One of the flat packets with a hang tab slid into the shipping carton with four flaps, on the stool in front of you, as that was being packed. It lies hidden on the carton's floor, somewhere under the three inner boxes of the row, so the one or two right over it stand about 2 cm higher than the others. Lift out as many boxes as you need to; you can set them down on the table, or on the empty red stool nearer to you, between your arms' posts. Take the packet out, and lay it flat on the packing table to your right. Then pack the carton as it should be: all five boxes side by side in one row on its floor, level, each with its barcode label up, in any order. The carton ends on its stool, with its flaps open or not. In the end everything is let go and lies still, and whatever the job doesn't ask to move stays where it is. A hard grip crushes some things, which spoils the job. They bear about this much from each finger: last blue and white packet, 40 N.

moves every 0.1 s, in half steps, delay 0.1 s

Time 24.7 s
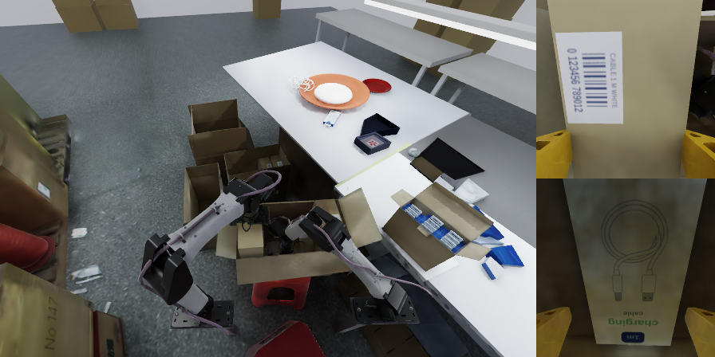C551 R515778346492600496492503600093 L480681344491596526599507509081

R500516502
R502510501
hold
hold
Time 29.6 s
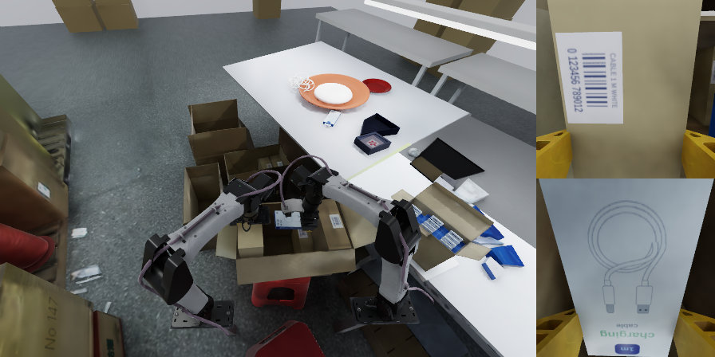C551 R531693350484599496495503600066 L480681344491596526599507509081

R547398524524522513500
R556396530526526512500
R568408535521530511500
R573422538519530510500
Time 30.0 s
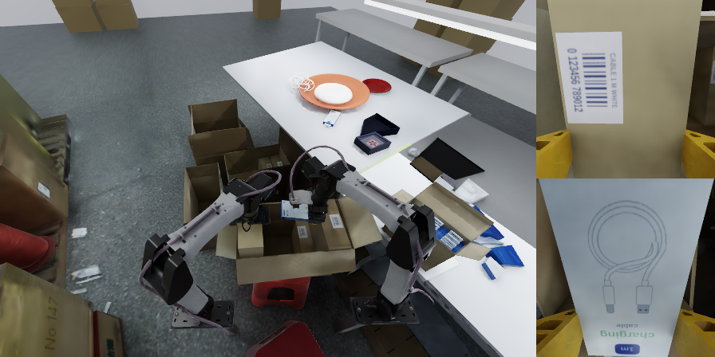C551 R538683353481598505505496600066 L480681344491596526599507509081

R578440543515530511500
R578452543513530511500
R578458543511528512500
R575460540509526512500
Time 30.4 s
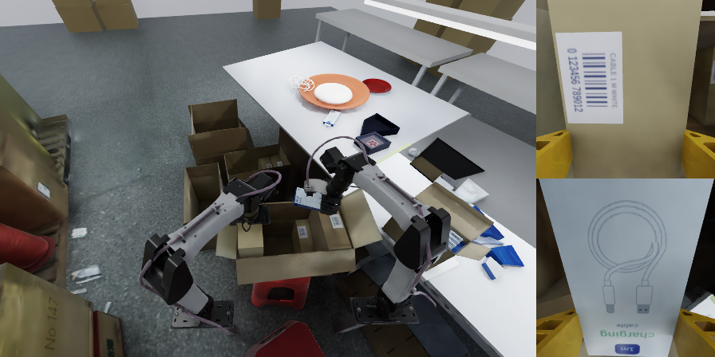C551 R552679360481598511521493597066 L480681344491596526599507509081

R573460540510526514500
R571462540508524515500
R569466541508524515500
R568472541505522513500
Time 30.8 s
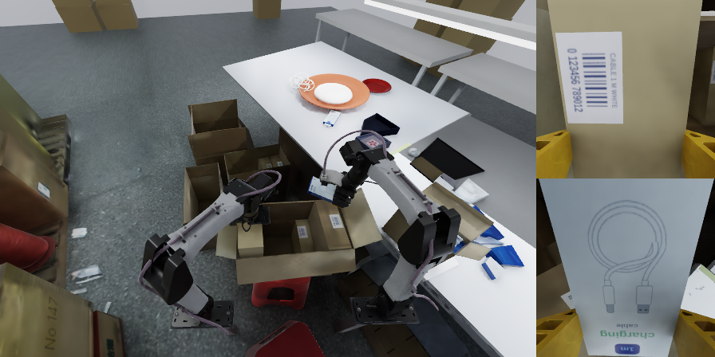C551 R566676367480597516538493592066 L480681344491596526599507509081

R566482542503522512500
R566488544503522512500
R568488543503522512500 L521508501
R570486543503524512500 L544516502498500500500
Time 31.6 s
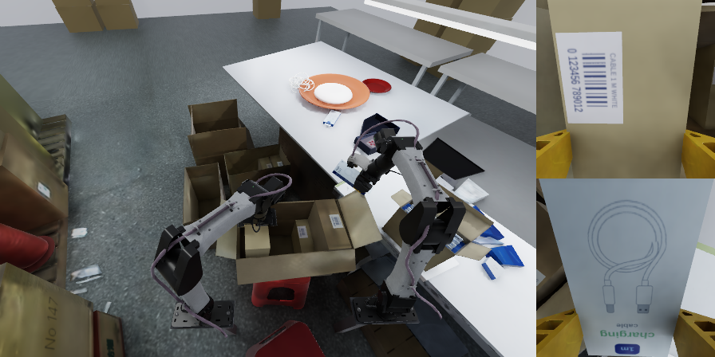C551 R591675382480596521562496578066 L487687345487596523599511509081

R570488545503526512500 L597522499494500491500
R570490545503528512500 L583534493492500492500
R568502545503528512500 L559550490492500492500
R566514544502528510500 L543560490490500492500
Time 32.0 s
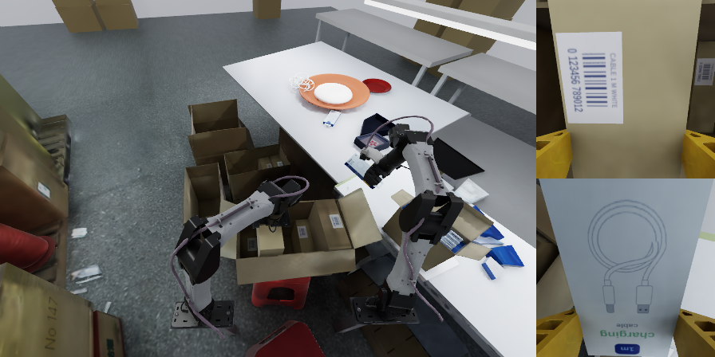C551 R604676389480595523573498569066 L499692346488597522599510510081

R558532537498528507500 L525570484488502493500
R551544533495526505500 L513588476485502497500
R541556525494524501500 L502596473485504499500
R537562524495522497500 L493594471484504502500
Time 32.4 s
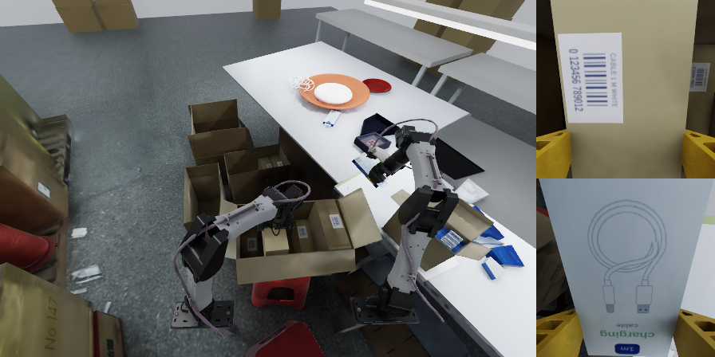C551 R613683395481596522581502559066 L502701347491597524599506511081

R533570517493522496500 L489590470484504502500
R530584507488522495500 L488588474486504501500
R530594503484520494500 L484588475485504499500
R527594500484518492500 L481588474484504502500
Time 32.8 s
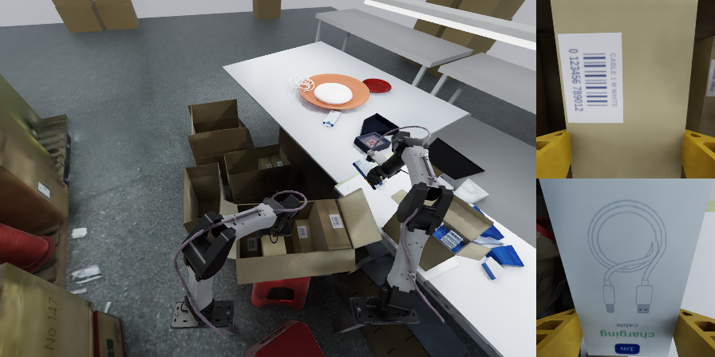C551 R617695399486597521586501551066 L500713346491597524599506512081

R520564499488514495500 L487564472484506502500
R516556496488510495500 L490562474484506502500
R512550497490508494500 L494558477487506499500
R510554500490506494500 L495560479487506499500
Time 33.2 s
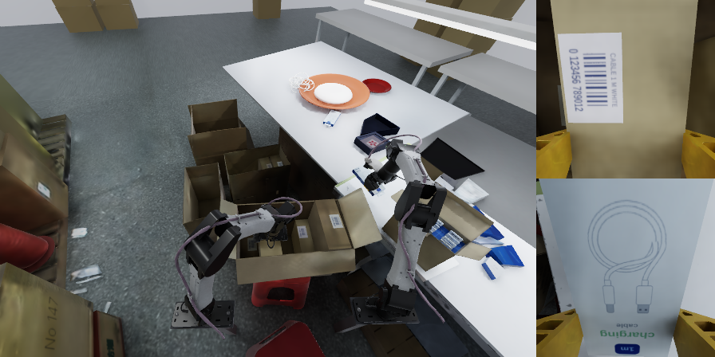C551 R619706399490599514589502546066 L497722346490597523599507512081

R508542498491506496500 L492550473486506501500
R507538496491504496500 L494548475486506501500
R504528499495504495500 L497546480487506499500
R502522501497502495500 L500544482489506498500
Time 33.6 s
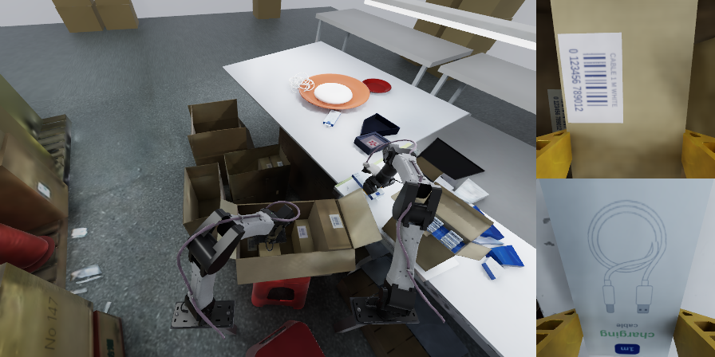C551 R620713398492599508590503544066 L496728346491597524599507512081

R501518504497502495500 L496542476488506501500
R499520504 L496540476488506501500
R498520507497500497500 L497540478488506501500
R496516507 L497538478488506501500
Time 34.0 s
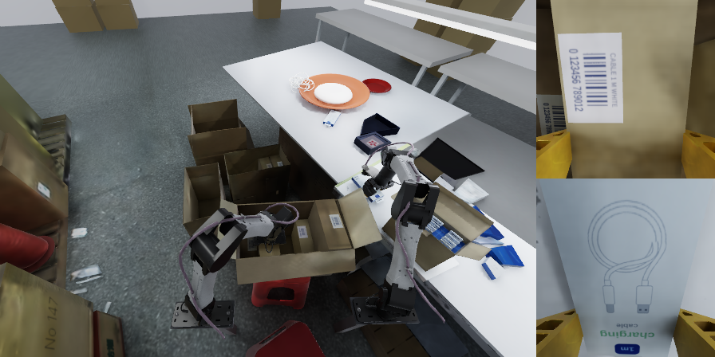C551 R621717397494600505590503544066 L496731346491597524599506512081

R496514509499500496500 L497538478488506503500
R496506509 L497534478488506503500
R496502511 L497528478488506501500
R496498509 L497522478490506500500
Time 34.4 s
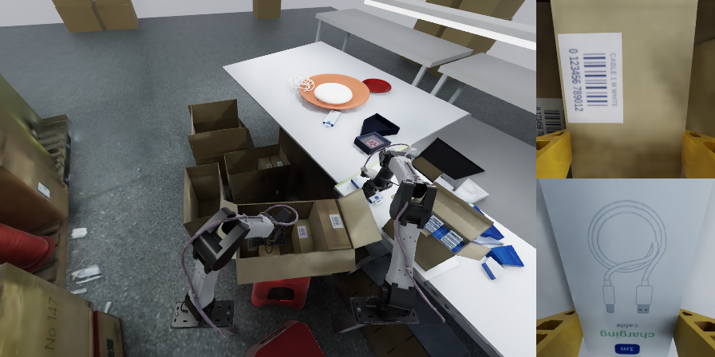C551 R621719397495600503590503544066 L495734346491597524599506512081

R496498507 L499520480490506500500
R496498507 L499518480490504500500
R496498507 L502518481490504500500
R496498507 L500516482490504500500
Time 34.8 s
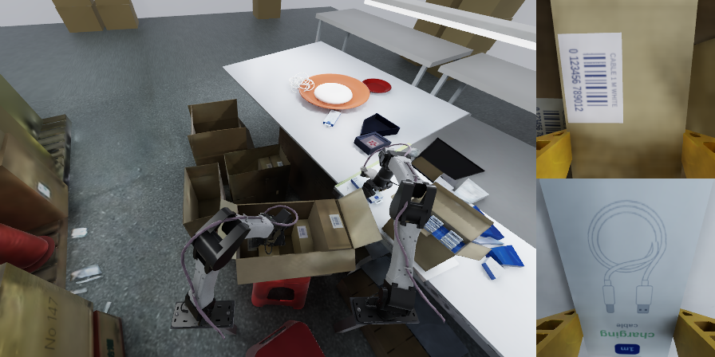C551 R621720397496600503590503544066 L495734346491597524599507511081

R498498507 L502514483490504500500
R497498505 L503508487494504499500
L502504493
L503500495
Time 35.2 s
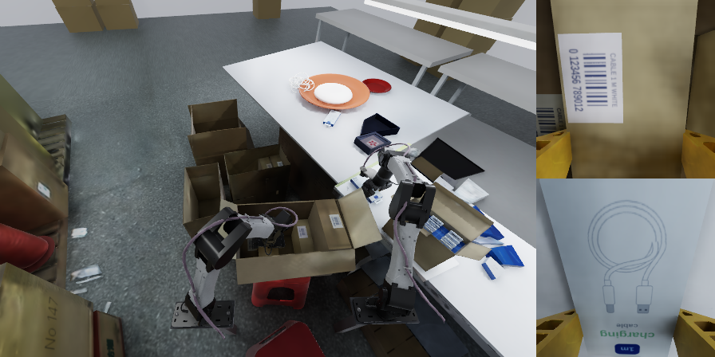C551 R621720398496600503590502544066 L495736344491597521599507509081

hold
hold
R500500502502500500528 L500500500500500500514
R500502502502500500528 L500500500500500500513
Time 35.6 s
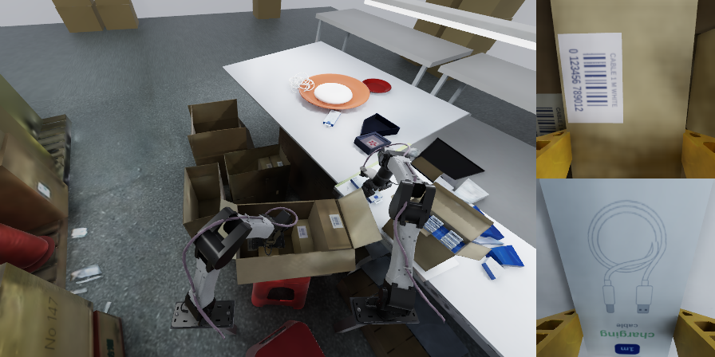C551 R621720398496600504590502544072 L495736344491597520599507509083

R499502496500500500515 L500500500500500500508
R501504494
R500480492 L500478500
R500458490 L502458500
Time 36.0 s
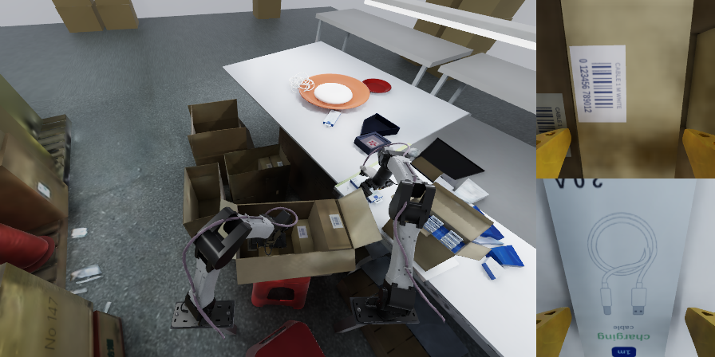C551 R621719399497600506590500544093 L495737343491598520599507509093

R498416492503504505500 L503418505
R495388495512506507500 L513382520508498492500
R490364492524512515500 L518356531512500489500
R485336489538518520500 L512348532512500489500
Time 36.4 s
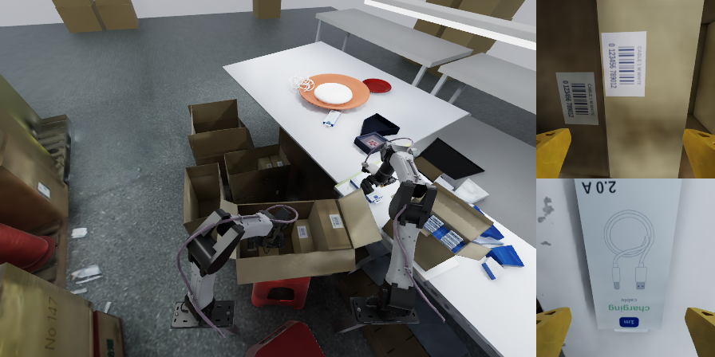C551 R620711398495600505591503542093 L492726340487598515599512509093

R489358488533514517500 L511394528512500489500
R488366482531516517500 L503396528510498489500
R490386476526518521500 L492388518507498494500
R481400465521520520500 L487372522510498491500
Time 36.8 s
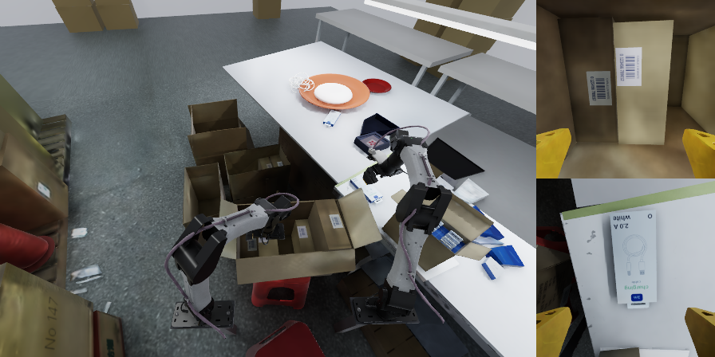C551 R616691398489597522593502538093 L491709341487598516599512508093

R474400459521518518500 L486366526516500488500
R461414448516518515500 L477382522516500490500
R447432441511516512500 L472400519515500492500
R438456437504514509500 L465412517515500494500
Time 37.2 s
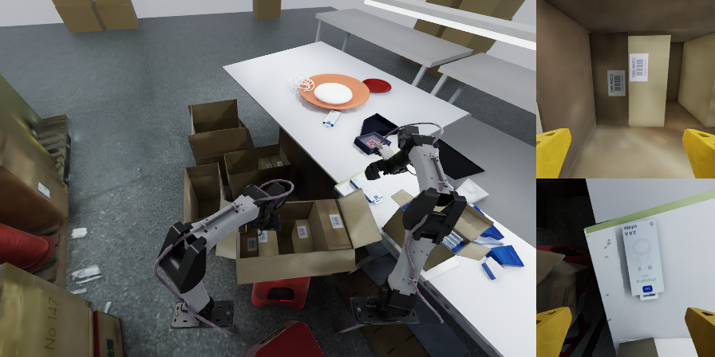C551 R613679393486594532596505529093 L487692342489598519599509509093

R427470435499510506500 L458416514516500496500
R430478432497510503500 L454416513518502496500
R439480432496512501500 L452414514520502497500
R443480433498514499500 L449414512518502498500
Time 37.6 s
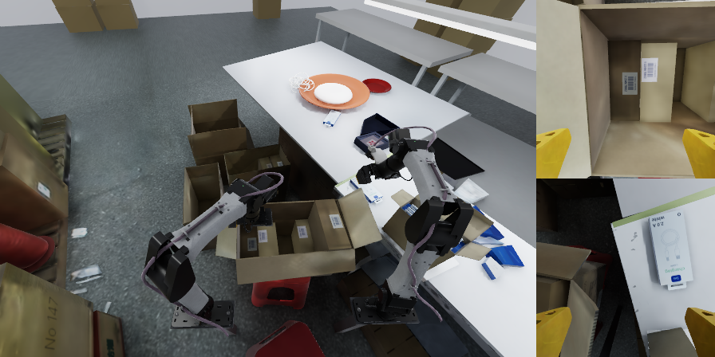C551 R600676385483594531596509526093 L479682342489597523599509509093

R445480435500514498500 L449416512518502498500
R445482433499514496500 L466438512516502496500
R447484433497516497500 L484458512512502497500
R447486433497516497500 L496474509508500498500
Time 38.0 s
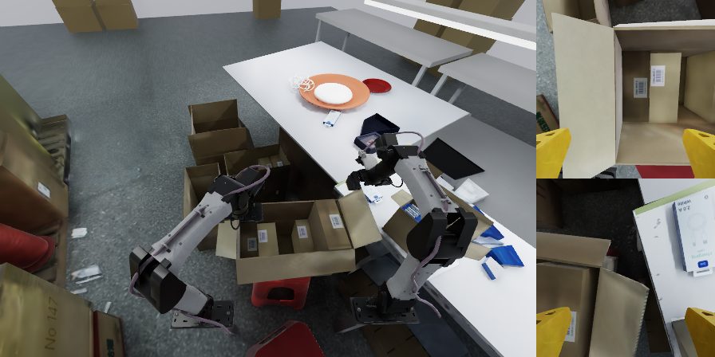C551 R588675376485595529597509523093 L472673342490595528599508509093

R449488434497516497500 L496478509506500499500
R451490432497516497500 L498480511506498499500
R453490431495516497500 L498480511507498496500
R455490431495518497500 L498484509505498497500
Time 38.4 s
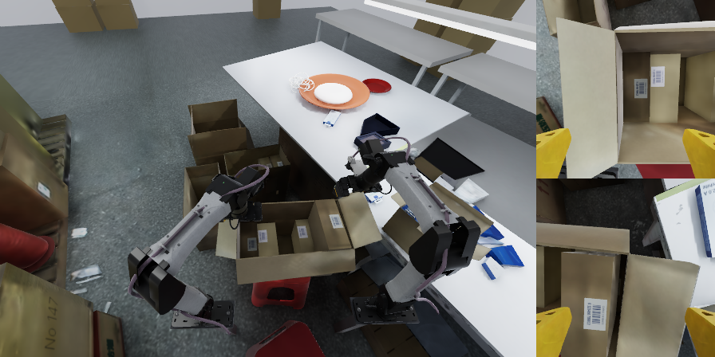C551 R576674367487595527598508519093 L472671343490595529599508508093

R455492431495518497500 L497490505
R455494431495518497500 L501492504
R457496432495518497500 L500496500
R470510442495516497500
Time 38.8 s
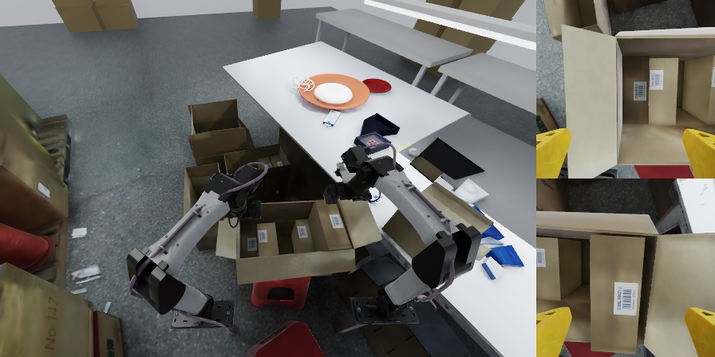C551 R564673358488596525598508515093 L472670344491595530599507509093

R482522451495516495500
R498540466493512496500
R505546478495510497500
R510546483495506497500
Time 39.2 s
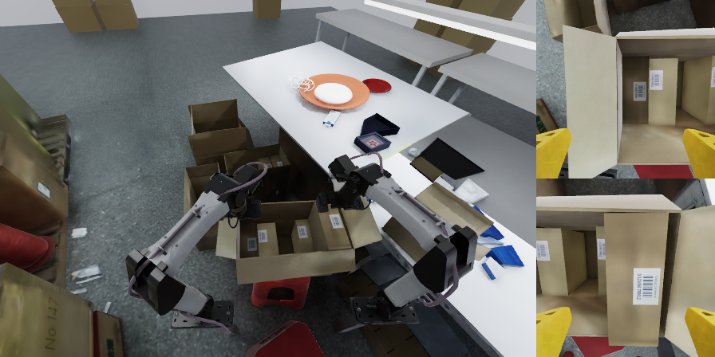C551 R559678352490597521599508511093 L472670344491595531599506509093

R513528485497504497500
R511522485
R509524487499502496500
R511526487
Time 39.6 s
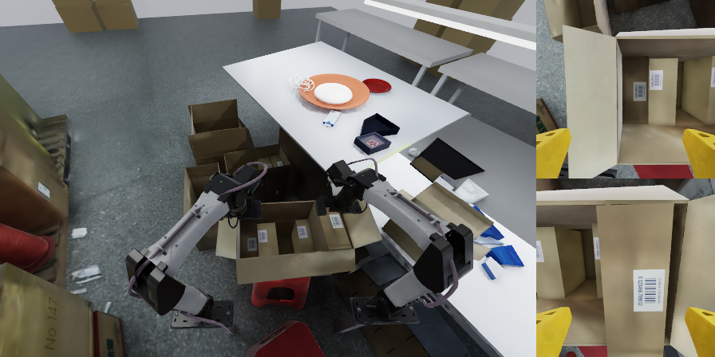C551 R558683352491598520599508509093 L472669344491595531599506509093

R511522487497500497500
R512522489
R512524489
R512526489495500497500
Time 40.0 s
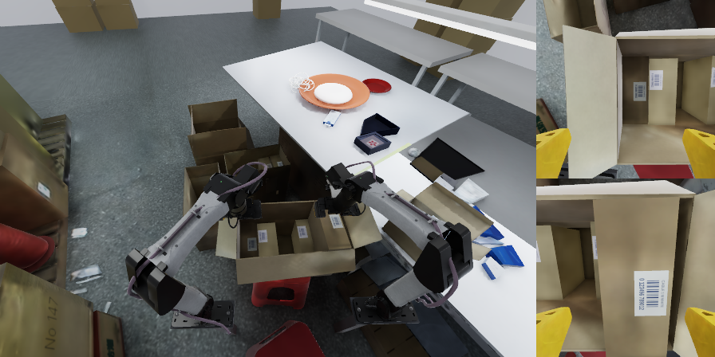C551 R558686351491598519599508509093 L472669344491595531599506509093

R511524487495500497500
R510518489
R512516489
R512514489
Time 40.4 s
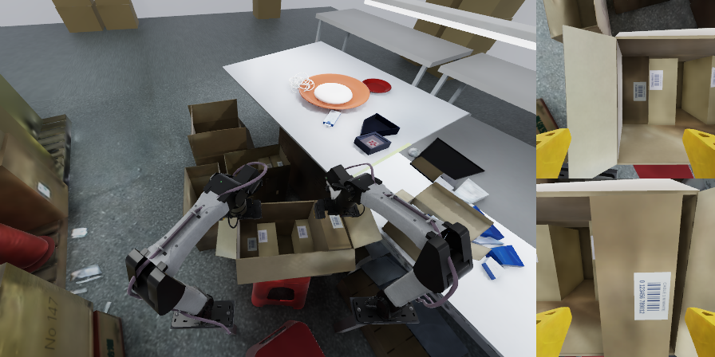C551 R558688351491598519599507509093 L472669344491595531599506509093

R512514489
R512514489
R512512489
R508508492
R505502497
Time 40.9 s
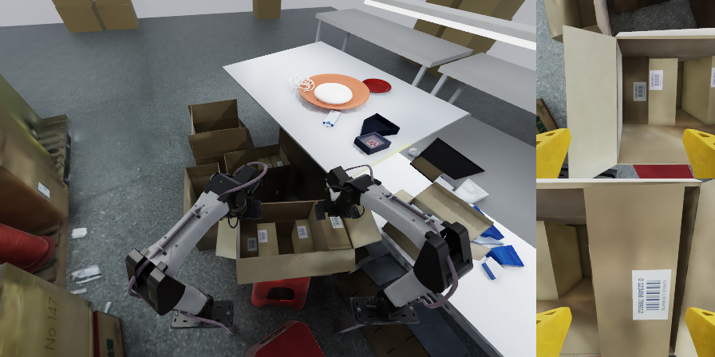C551 R559690350492598517599507508093 L472669344491595531599506509093

R504498499
R504496499
R502496500
hold
R502496500
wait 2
R500496500
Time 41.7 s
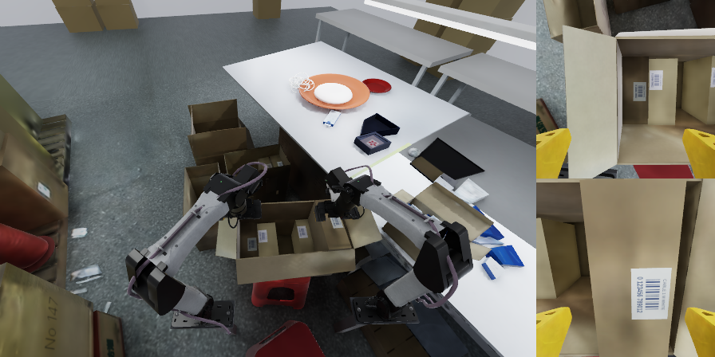C551 R559690350492598517599506509093 L472669344491595531599506509093

hold
hold
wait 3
R505508497
R511516495
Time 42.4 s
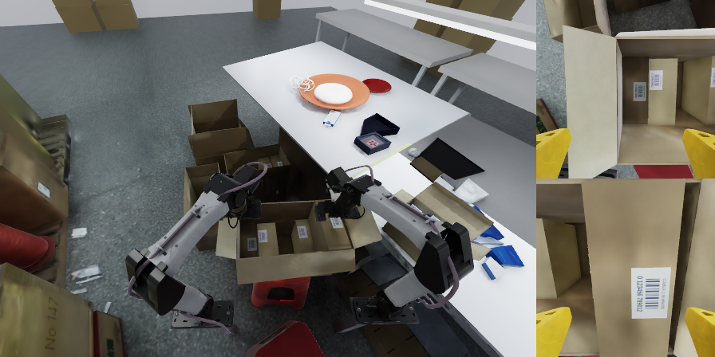C551 R559690349492598517599507509093 L472669344491595531599506509093

R511518495
R508518498
R502516500
R500516502
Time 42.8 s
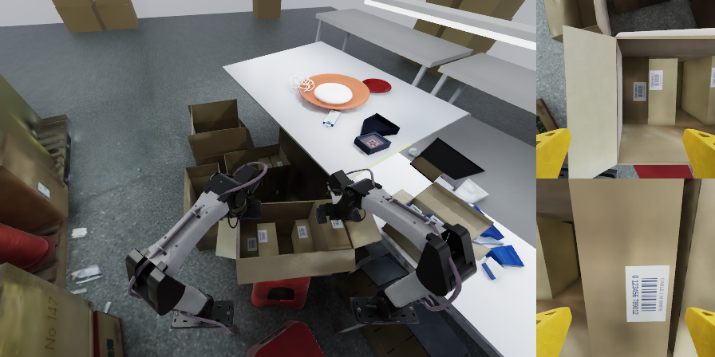C551 R560693349492598517599506509093 L472669344491595531599506509093

R500516502
R500518500
R500520500
R500520500
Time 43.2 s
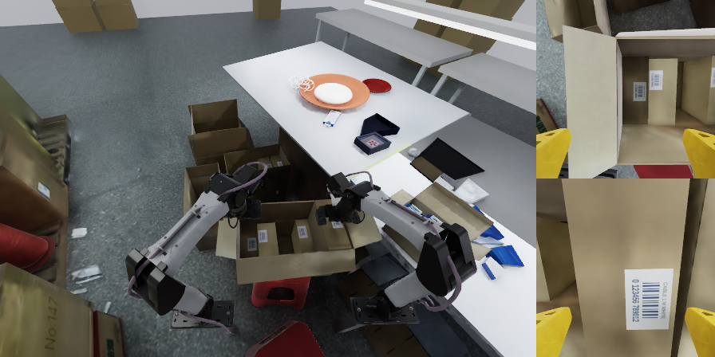C551 R560695349492598518599507509093 L472669344491595531599506509093

R500520500
R500522500
R500518500
R500512500
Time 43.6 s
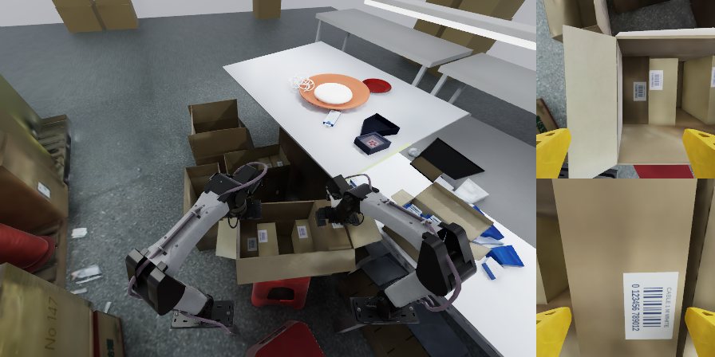C551 R560698348492598518599507509093 L472670344491595531599506509093

R500508500
R498508500
R499508502
R500508500
R500508500
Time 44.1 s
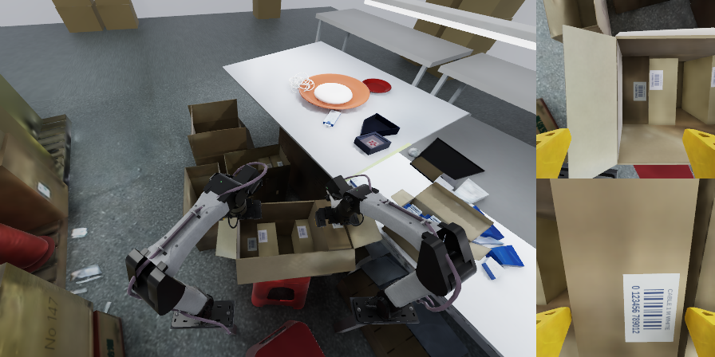C551 R560698349492598518599507509093 L472670344491595531599506509093

R500508500
R500506500
R500506500
R500504500
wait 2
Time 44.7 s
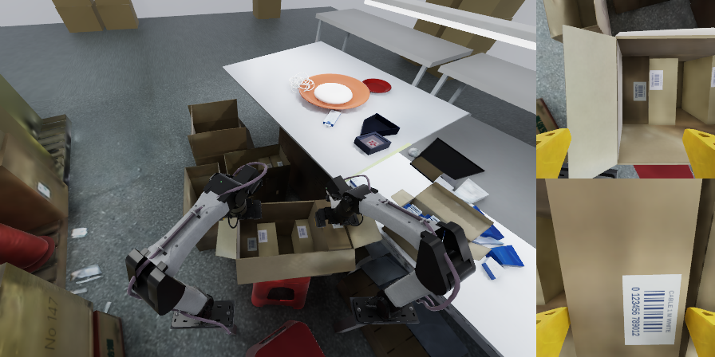C551 R560699348492598518599507509093 L472670344491595531599506509093

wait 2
R500500500500500500495
R500498500500500500495
R500498500500500500490
R500500500500500500490
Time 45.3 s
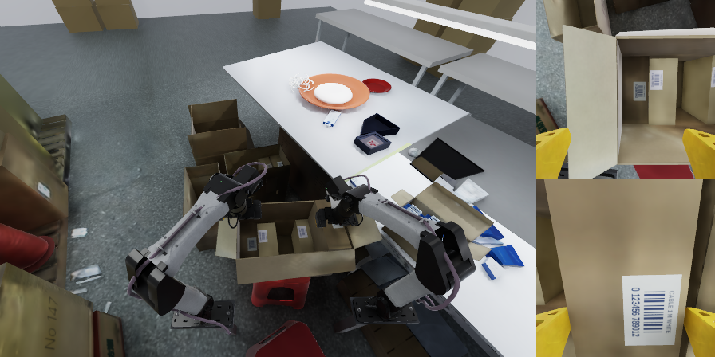C551 R560699348492598517599507509087 L472670344491595531599506509093

R498500500500500500490
R500498500500500500490
R499476504502500500495
R498454511502500500495
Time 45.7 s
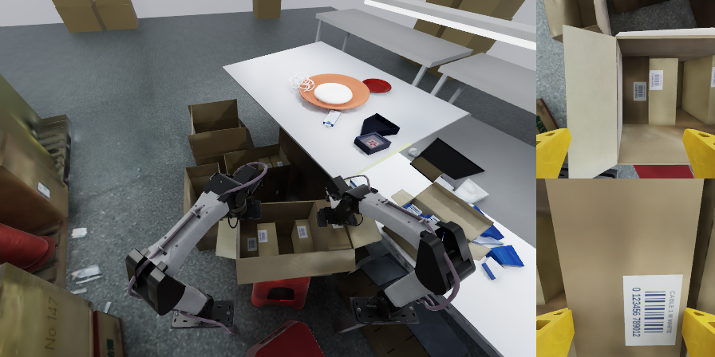C551 R560699348492598517599507509081 L472670344491595531599506509093

R490434517506500501495
R484416527511502504505
R463422525514500505500
R446434525515502505500
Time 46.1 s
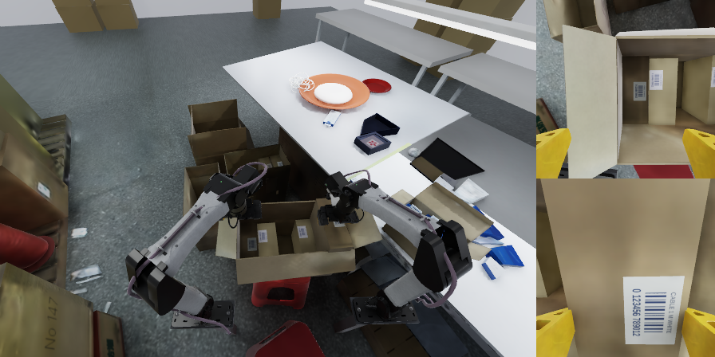C551 R561694348494599513600505508081 L472670344491595531599506509093

R424452516514502505500
R413462506509502504500
R409464505509504504500
R407462508510506506500
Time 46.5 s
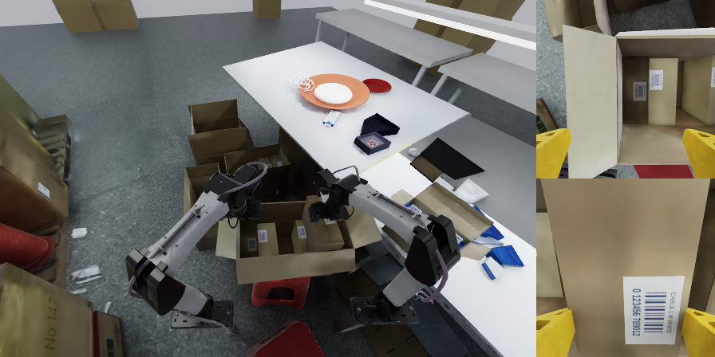C551 R550692349494599514599504511081 L472670344491595531599506509093

R407458508512508505500
R409458507512508505500
R409458505512508505500
R409460505512508505500
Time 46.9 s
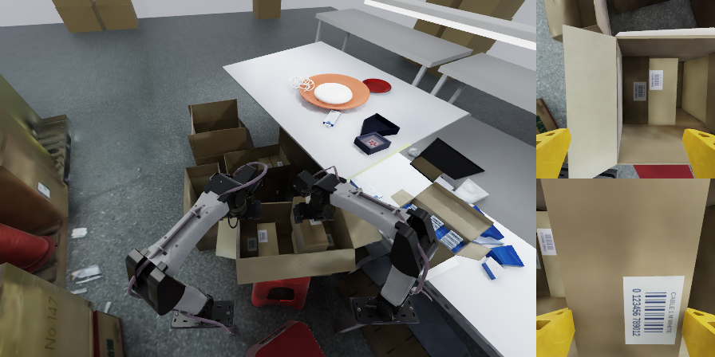C551 R536691348495599513599504511081 L472670344491595531599506509093

R417464506512506505500
R425470504510506506500
R449488502510506506500
R466500502508506506500
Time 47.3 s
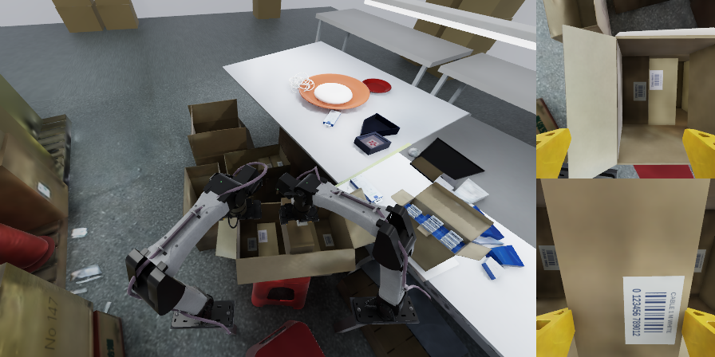C551 R524692347495599512599503510081 L472670344491595531599506509093

R478498503510506506500
R487504499507504504500
R492510494
R492508494504500501500
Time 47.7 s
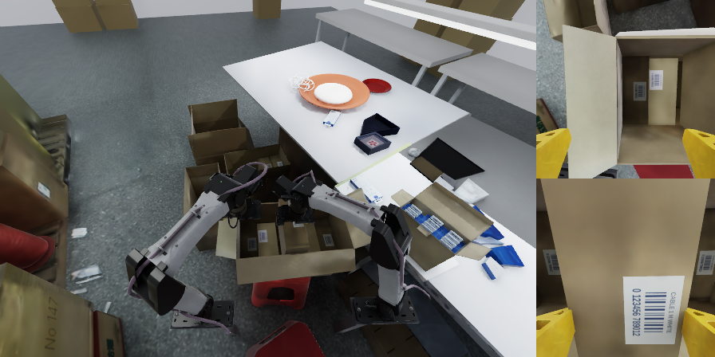C551 R522696347494599513600505508081 L472670344491595531599506509093

R490500494
R489498496
R489500496505500503500
R489500496
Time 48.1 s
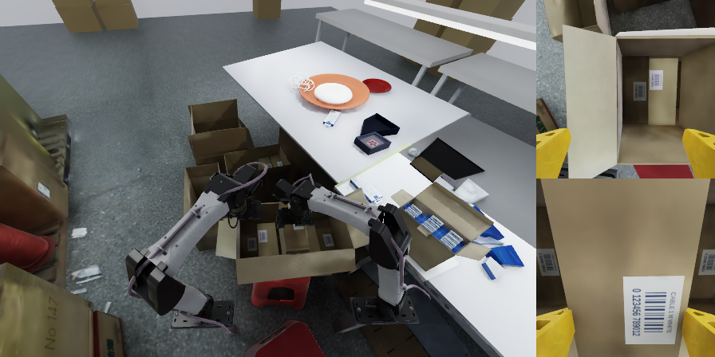C551 R522699347495599512600504508081 L472670344491595531599506509093

R490500494
R489494496
R489488496505500505500
R487484497505500505500
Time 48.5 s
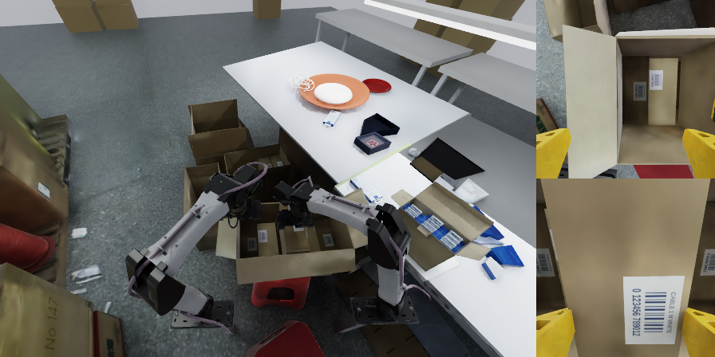C551 R522701347495599512600504508081 L472670344491595531599506509093

R487482497505500505500
R487480497505500505500
R487480497505500505500
R489482498505500505500
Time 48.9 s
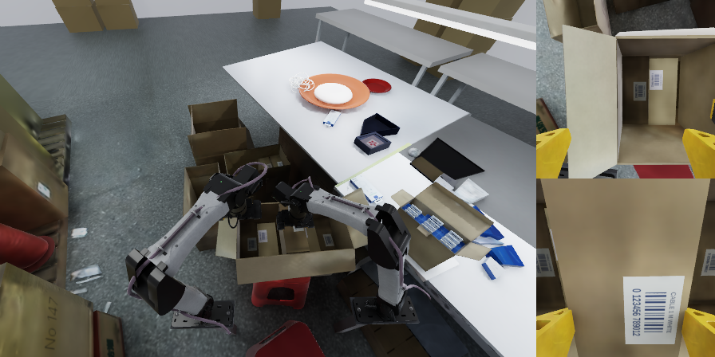C551 R522702346495599512600504508081 L472670344491595531599506509093

R492482502505502505500
R495482505505502503500
R497482505
R497484505
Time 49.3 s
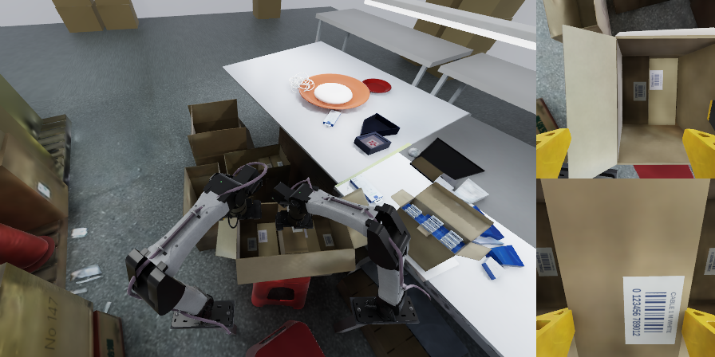C551 R521702346495599512600504508081 L472670344491595531599506509093

R497484505
R497484505
R497484505
R497484505
